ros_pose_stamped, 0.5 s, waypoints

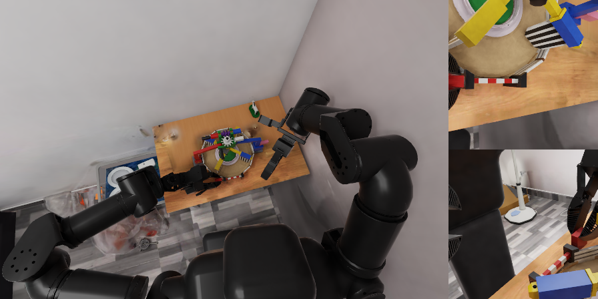R 290 -111 153, -65 57 -50, 30 -41 -86, 24. L 315 70 59, 5 -71 -71, -100 -7 -1, 12. Camera 163 52 908, 31 -4 -95, -15 -99 -1
right_pose: {position: {x: 0.2901, y: -0.1109, z: 0.1533}, orientation: {x: -0.808, y: -0.313, z: 0.229, w: 0.444}}
right_gripper: {position: 0.0243}
left_pose: {position: {x: 0.3154, y: 0.0702, z: 0.0590}, orientation: {x: 0.673, y: -0.632, z: 0.282, w: 0.260}}
left_gripper: {position: 0.0120}

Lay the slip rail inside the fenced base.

right_pose: {position: {x: 0.2902, y: -0.1107, z: 0.1534}, orientation: {x: -0.807, y: -0.313, z: 0.229, w: 0.445}}
right_gripper: {position: 0.0240}
left_pose: {position: {x: 0.3159, y: 0.0633, z: 0.0590}, orientation: {x: 0.673, y: -0.633, z: 0.282, w: 0.259}}
left_gripper: {position: 0.0000}
